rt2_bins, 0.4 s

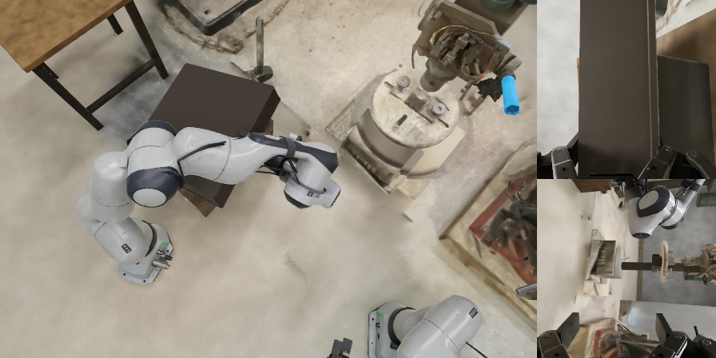R -83 -227 383, 98 -5 -19, 19 -1 98, 88. L 394 208 321, 35 92 -18, -3 -18 -98, 77. Camera -18 -6 1343, 28 9 -95, 30 -95 0

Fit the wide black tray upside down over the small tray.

0 128 128 128 128 128 128 1 128 128 111 142 126 128 151
